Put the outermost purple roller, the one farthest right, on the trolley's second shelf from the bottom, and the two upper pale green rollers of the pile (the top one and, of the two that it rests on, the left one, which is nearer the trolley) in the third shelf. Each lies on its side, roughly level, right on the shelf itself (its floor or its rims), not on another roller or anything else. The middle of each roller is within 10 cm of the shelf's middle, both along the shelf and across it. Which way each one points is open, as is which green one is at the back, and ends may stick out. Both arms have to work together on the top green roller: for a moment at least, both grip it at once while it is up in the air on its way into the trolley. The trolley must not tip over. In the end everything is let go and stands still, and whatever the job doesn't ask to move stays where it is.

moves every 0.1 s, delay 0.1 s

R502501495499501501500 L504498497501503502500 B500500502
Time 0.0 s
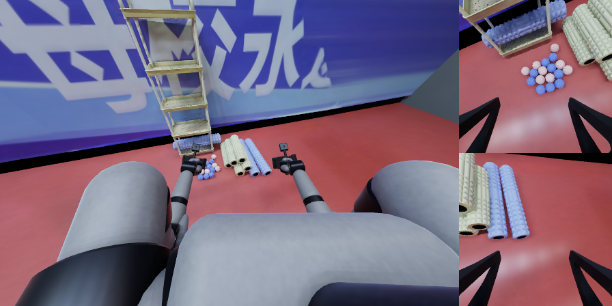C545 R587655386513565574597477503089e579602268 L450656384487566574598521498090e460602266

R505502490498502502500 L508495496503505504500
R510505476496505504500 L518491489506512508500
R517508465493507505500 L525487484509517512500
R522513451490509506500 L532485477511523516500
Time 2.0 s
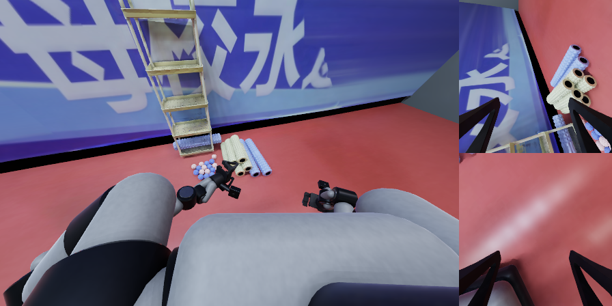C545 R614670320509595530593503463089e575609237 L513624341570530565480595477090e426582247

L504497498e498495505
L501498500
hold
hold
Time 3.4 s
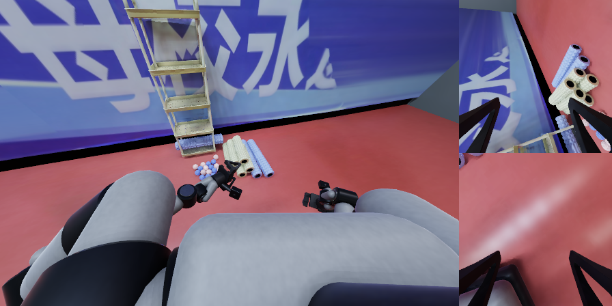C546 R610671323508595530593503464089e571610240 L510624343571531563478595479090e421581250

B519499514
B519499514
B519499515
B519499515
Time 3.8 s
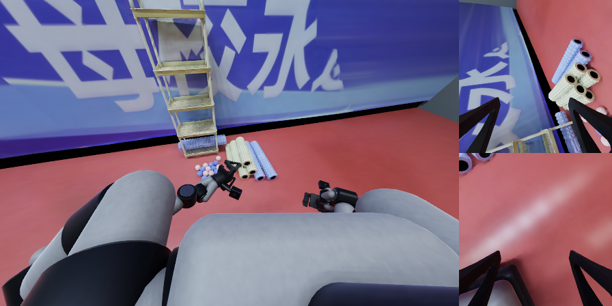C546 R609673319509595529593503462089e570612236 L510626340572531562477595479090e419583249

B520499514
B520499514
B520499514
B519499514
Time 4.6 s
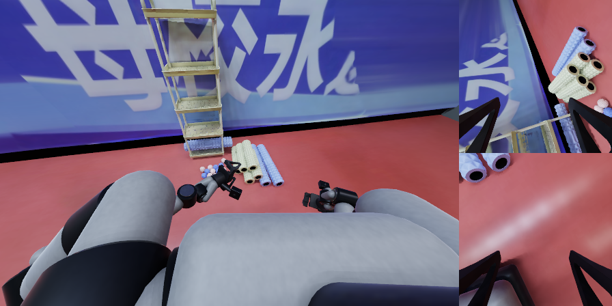C546 R611672322508595529593503463089e572610239 L511624342572531563477595479090e422582250

B519500514
B520500514
B520500514
B520500514
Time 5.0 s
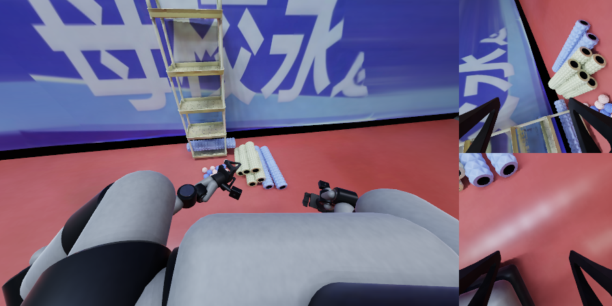C546 R610672319508595529593503463089e571610236 L510625340572531562477595479090e421582248

B520500514
B519500514
B519500515
B519500515
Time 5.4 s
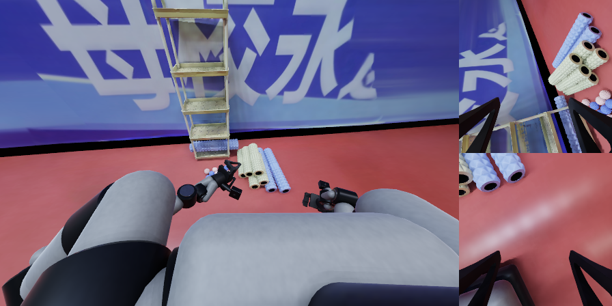C546 R610673320509595529593503463089e570611238 L510625342572531562477595479090e420583251

B519500515
B519500514
B520500514
B520500514
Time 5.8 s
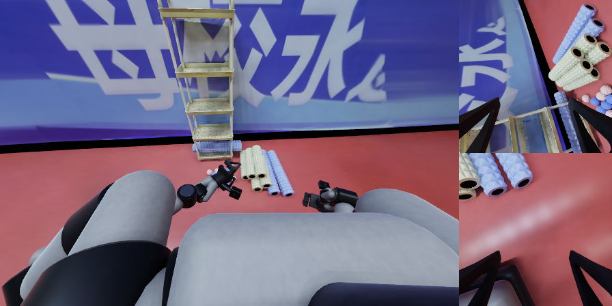C546 R610673320508595529593503463089e571611238 L510625341572531562477595479090e420583249

B520500514
B520500514
B519500514
B519500514
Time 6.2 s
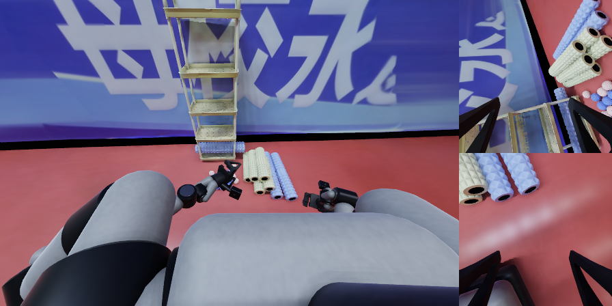C546 R609674323508595529593503463089e570612240 L509626343572531562477595479090e420584252

B519500514
B519500515
B520500515
B520500515
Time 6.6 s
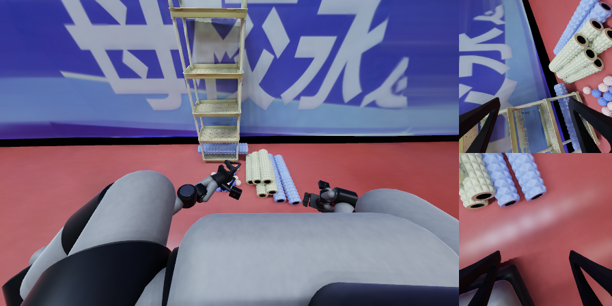C546 R608671322508595529593503463089e569609240 L508623343572531562477595479090e418581252

B520500514
B520500514
B519500514
B519500514
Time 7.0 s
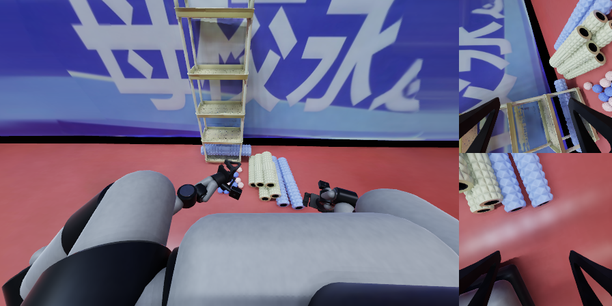C546 R611672320508595529593503463089e572611237 L511625341572531562477595479090e421582250

B519500514
B519500514
B520500514
B520500515
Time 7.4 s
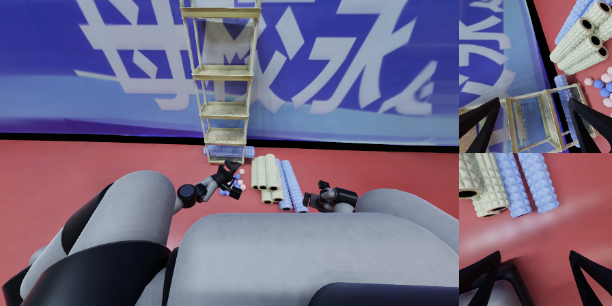C546 R610675321508595529593503464089e571613238 L510627341571531563477595479090e421585249

B520500515
B520500515
B520500514
B519500514
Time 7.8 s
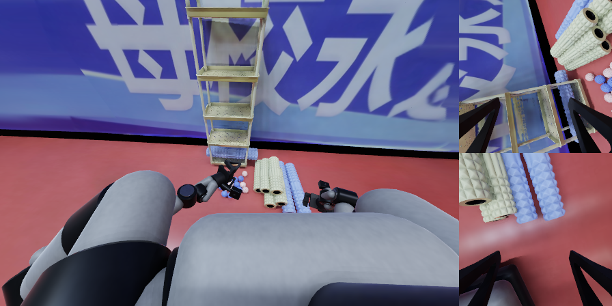C546 R613672321508595529593503463089e574611238 L513625342572531563477595479090e424582250

B519500514
B519500514
B520500514
B520500514
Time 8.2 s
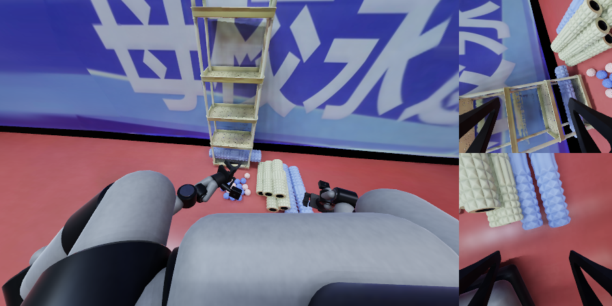C546 R614673321508595529593503463089e575611238 L514625342572531562477595479090e425583250

B520500515
B520499515
B519499515
B520499514
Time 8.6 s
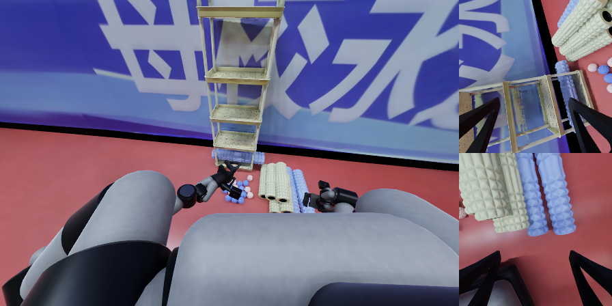C546 R609670321508595529593503463089e569609239 L509623342572531562477595479090e419581251

B519500514
B520500514
B520500514
B520500514
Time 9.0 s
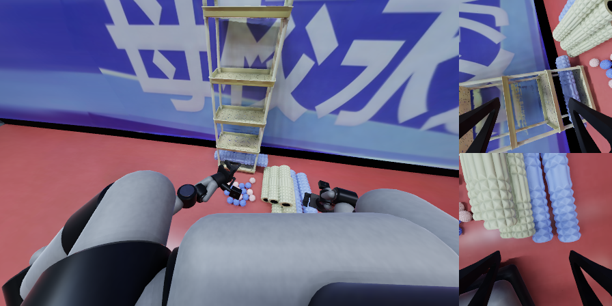C546 R609668324508595530593503464089e571606241 L508620343571531563478595479090e420578251

B520500514
B520500515
B519500515
B519500515
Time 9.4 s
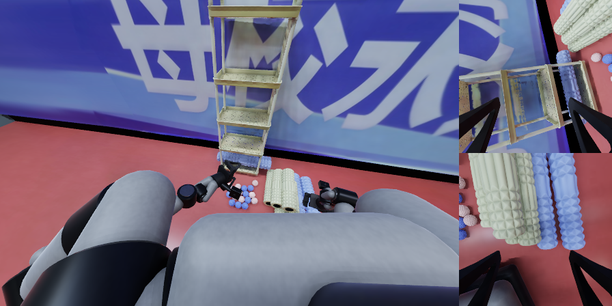C546 R609675319508595529593503463089e570614236 L509628340572531562477595479090e420585249

B519500514
B520499514
B520499514
B520499514
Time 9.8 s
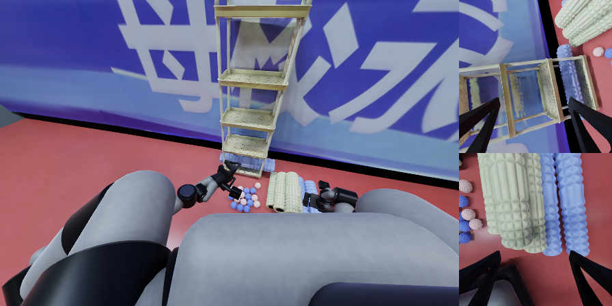C545 R608672321508595529593503463089e568611238 L508625342572531562477595479090e418583251

B520500514
B520500514
B520500514
B520500515
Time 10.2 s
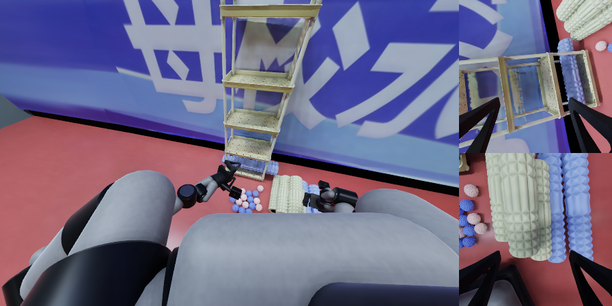C546 R610672320508595529593503463089e571610237 L510625340572531562477595479090e420582249

B519500515
B519500515
B519499514
B520499514
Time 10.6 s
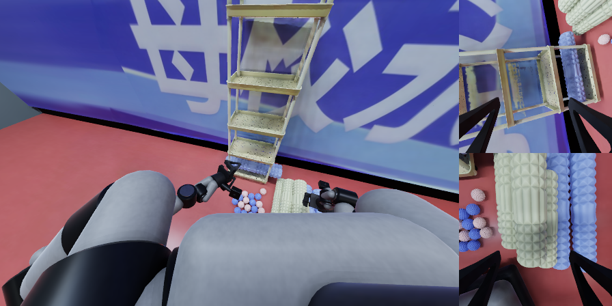C546 R607673319508595529593503463089e569612236 L507626340572531562477595479090e418584248

B515499510
B510500505
B505500502
hold
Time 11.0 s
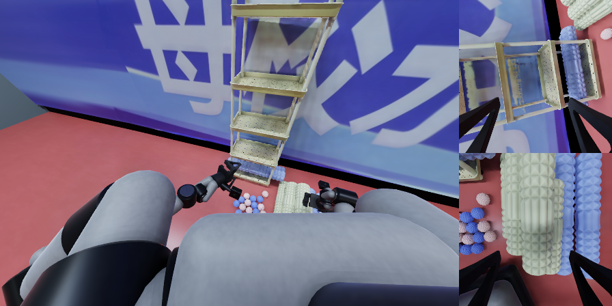C546 R610671321509595529593503463089e571610239 L510624343572531562477595479090e421581251

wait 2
R502507502
R503514504
R504529509
R506538515
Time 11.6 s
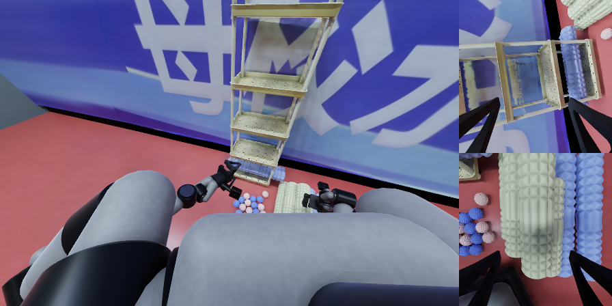C546 R611675322508595529593504462089e571609240 L511624342572531562477595479090e421581251

R507543517501500499500
R508541517
R505536515
R504530515 Le498495505
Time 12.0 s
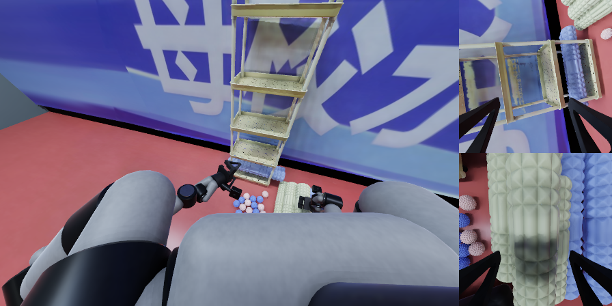C546 R614693326509595529593503462089e573609248 L511624342572531562477595479090e420581252

R502524514 Le498495505
R500521513
R499515510
R498510508
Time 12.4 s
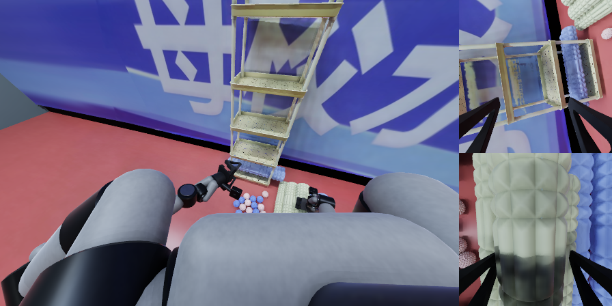C546 R616703330510595529593502462089e575607257 L511623342572531562477595480090e420580253

R498503507
R497501505
R497500503501500500460
R497501502501500500460
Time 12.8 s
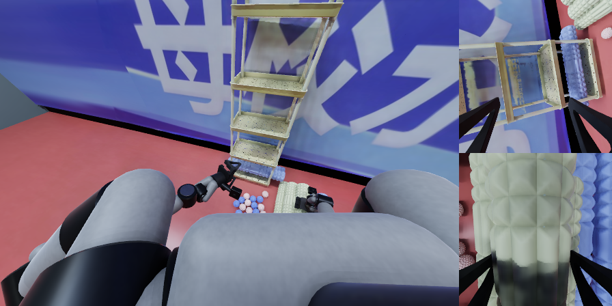C546 R616704331509595530593503462083e575606260 L510624343572531562477595479090e420580253

R499501501500500500460
R499500501500500500460
R500500500500500500460
R500500500500500500460
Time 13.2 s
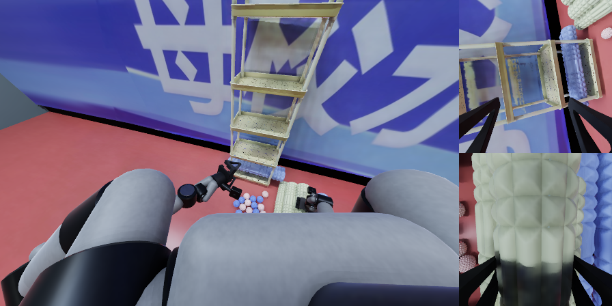C546 R615704332509595530593503462075e575606260 L511624342572531562477595479090e420580253

R499497500
R500493500
R500480501 L504500501501500500500
R500471500 L508499502e502501506
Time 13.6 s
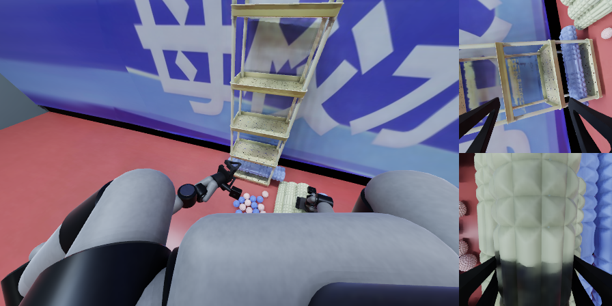C546 R614703331509595530593503463075e575606259 L511624342572531562477595479090e420580253

R500458503502496501490 L516499504503501501500e507506509
R500451502502493501490 L523495507506503502500
R495447503502486503490 L530493511507503502500
R489447506503480505490 L536494510507504502500
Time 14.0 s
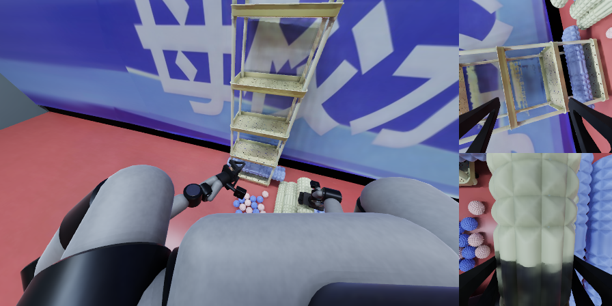C546 R613686333504595532595506470075e578607250 L517624344573529562475596484090e423583256

R485446508504475506490 L539494510507504502500
R481447509505472507490 L540494509507505503500
R475448508506471507490 L541494509507505503500
R471449507506472507490 L540494509507505503500
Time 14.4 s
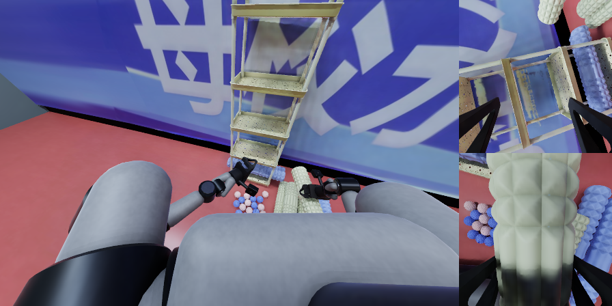C546 R605665337483591537599517503075e592600243 L531623348575526561471596495090e433590260

R466449508508472507490 L540494509507504502500
R465450507509473507490 L540493509507504502500
R466456506509476506490 L535494508506504502500
R468463505507479505490 L530494507505504503500
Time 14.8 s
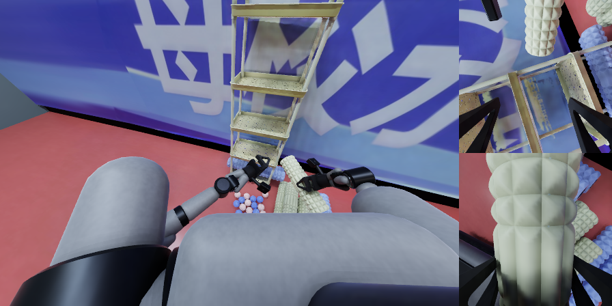C546 R592646340460584537588524541075e604591240 L545621351577523560468595505090e443595266

R478475503505486504490 L521496505504503502500
R485483501503490503490 L515497502503502501500
R494490501501495501490e507491502 L508499500
R495494500e506493501 L504500499
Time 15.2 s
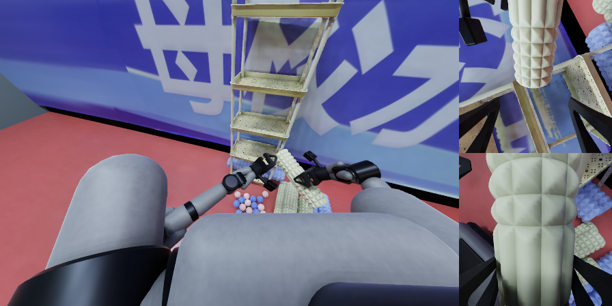C546 R585637342450580534578525557075e608587240 L552620353577522559466593510090e448597270

R498497500 L502499500
L502499500
R499498500 L502500499
R499498500 L502500499
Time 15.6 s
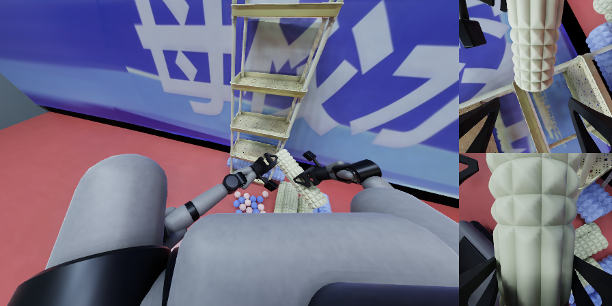C546 R584636341449580533578526558075e609585241 L552620354578522559466593510090e448597270

R499498501
hold
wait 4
L503501502
L507502505
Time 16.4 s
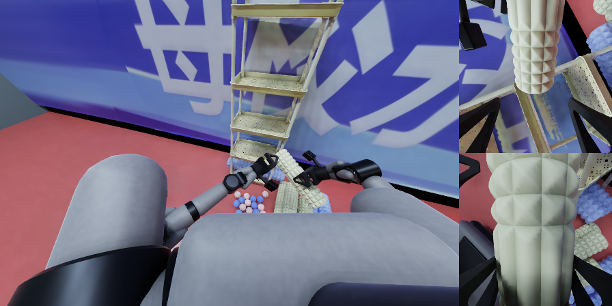C546 R584636341449580533577526558075e610585241 L553620353578522559466593510090e449597270

L515503512500501500500
L521503517
L526503521501501500500
L529501523
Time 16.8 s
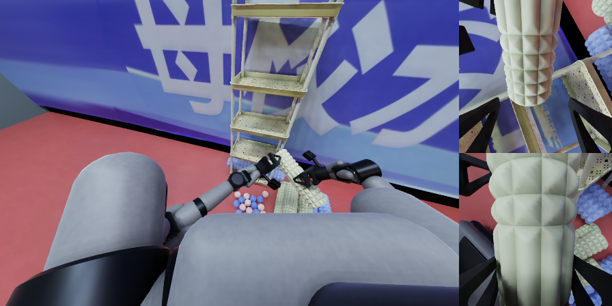C546 R584636341449580533577526558075e610585241 L559624357578524557464593510090e456598274

L527501524501501500500
L524499523
L517497517
L511499512
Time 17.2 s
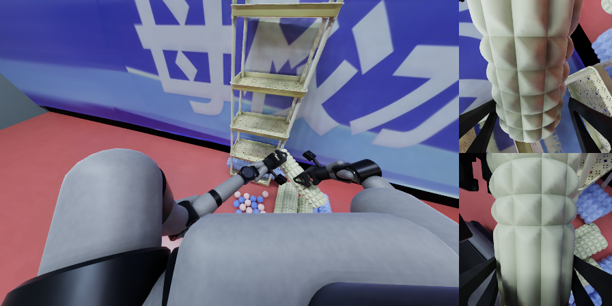C546 R584636341449580533578526558075e610585241 L569626365579524556464593511090e467597281

L505498507501500499460
L499499505501499500460
L498497504501499500460
L497498503501499500460
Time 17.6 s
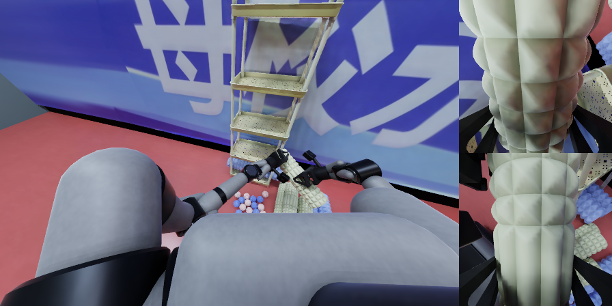C546 R584636341449580533578525558075e610585241 L572626366579524556465593511075e471596283

L497498503501499500460
L497498503501499500460
R498497501501499500490 L495496504
R496494503 L492493505501498500490
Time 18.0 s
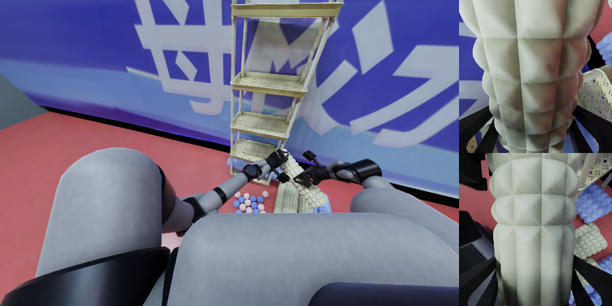C546 R584636341449580533577525558075e610585241 L572626366579523556465593511075e470596283

R491487507502497500490e506492506 L487484508502496500490
R488482510503496501490e507491510 L483478510503495501490
R486479512504495501490 L480475511504495501490
R486480512504495501490 L479476511504495500490
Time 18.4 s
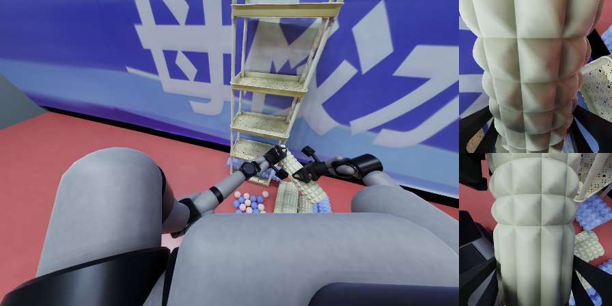C546 R581630345447578534575523562075e612583244 L568619369577522560464592514075e467596282

R485480511503495500490 L479477510504494500516
R486479511503495500490 L479477510503494500516
R486478512503496500490 L479476511503495500515
R486479512503496500490 L480474511504495500500
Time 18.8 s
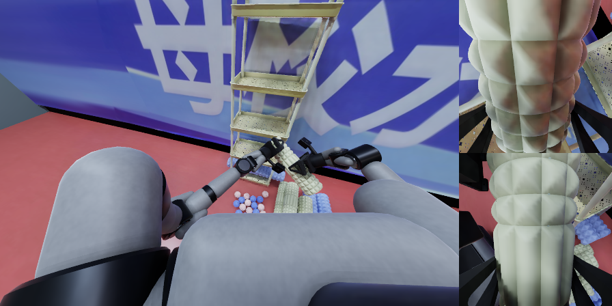C546 R575621350445576535570520568075e613580249 L560610372573519566462591516088e461595281

R483476520505498496490 L473471514506497495500
R481473528507501492490 L466469516507500491500
R479467539511504486490e497488540 L449473515509503487500e472490500
R479463546513506484490e492486547 L441475509511506484500
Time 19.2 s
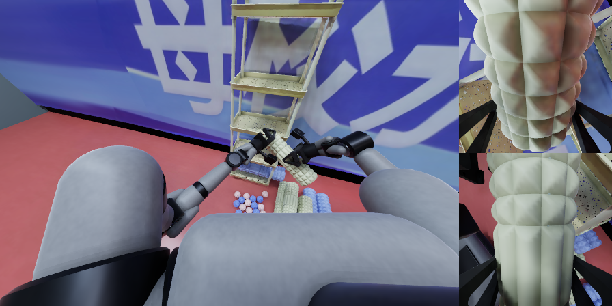C546 R567613358450578539570510571075e612578258 L548599379572507570469592523090e454593281

R478460549514506483490 L434478507506504490500
R480459551514507482490 L432478507501501497500
R480464550513507481490 L454491498497501501500
R475467548513506481490 L475505493495500502500
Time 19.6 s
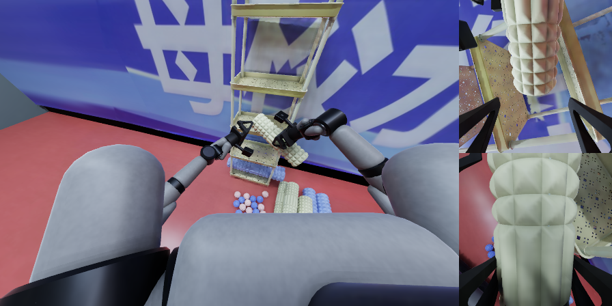C546 R558601375473580554574480565075e606572277 L522589382574493567480593531090e441589278

R472477547512505479490 L479525482489500501500e484503477
R471484546511505476490 L469536476484498501500e478502469
R470490545510505474490 L457544475481496502500
R468489545510504474490e444472542 L457545473480497503500
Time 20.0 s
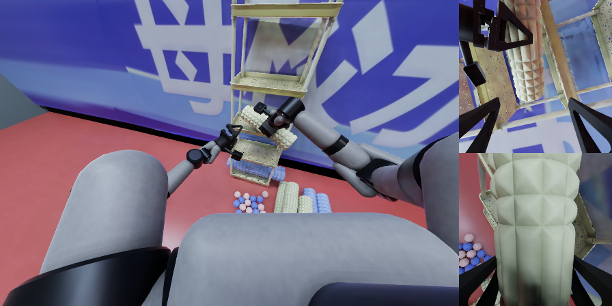C546 R548596393502575566566449555075e591565296 L511597377572504569479596517090e432586271

R469489542511501476490e446472534 L456542474481497503500
R471487540512499477490 L456543473481497503500
R480488535512494481490 L459543473481497502500
R485492529511489485490 L461541474481498502500
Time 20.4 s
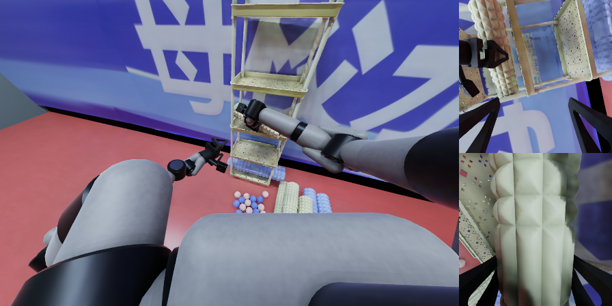C546 R537594408525561575545424547075e573556308 L493613368568524569475596491090e421580261

R501494528510485490490 L471529480486499501500
R516498528508485492490 L479520486491499501500
R532500526505487494490 L490511493495499501500
R540502523503490495490 L498506495
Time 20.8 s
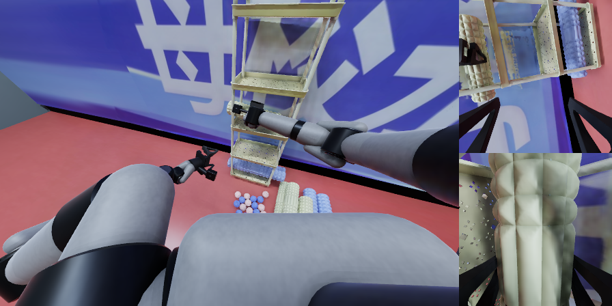C546 R535592419512548587526414544075e572552309 L483622361566536566474593476090e416574258

R537505520502493497490 L500503498
R532507520501495498490 L500502498
R523512518499497499490 L501502498
R515518516497499500490 L501502498
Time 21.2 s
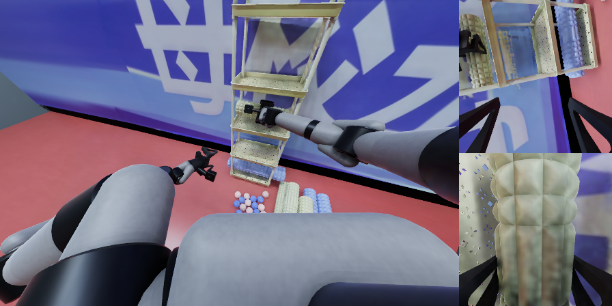C546 R549594428505546589519412544075e577551308 L482623361566537565473593475090e416573257

R505519512497499501490 L500502498
R499520509497499501490
R498515506
R498512504498500500490
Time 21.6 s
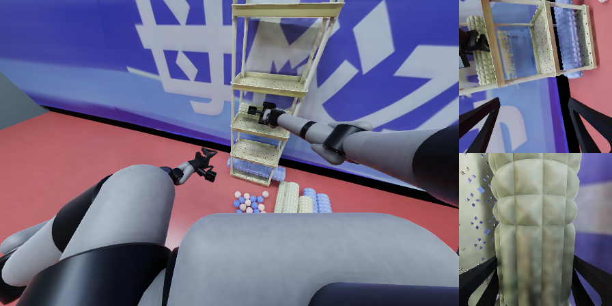C546 R553600433503548587519414547075e572551309 L482623360566537565474593474090e416574257

R499509501498500500516
R497507499498500500516
R498507498498500500515
R498506498
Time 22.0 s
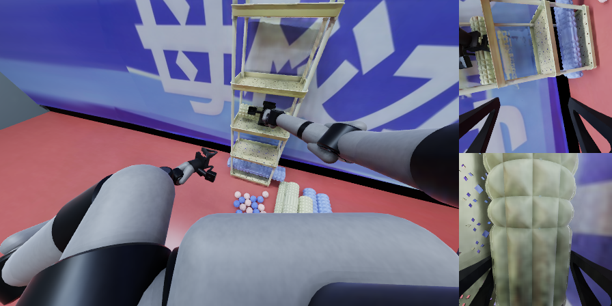C546 R553601434503549587520414548088e569552310 L482623360566537565474593474090e416574257

R499505498
R500505498
R501505499
R500504499
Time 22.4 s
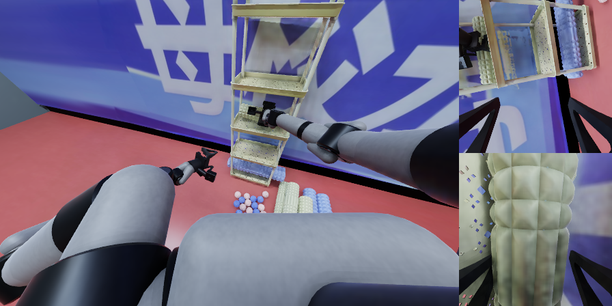C546 R553602434503550587520415548090e569552310 L482623360566537565474593474090e416573257

R500502499
hold
hold
R499500496
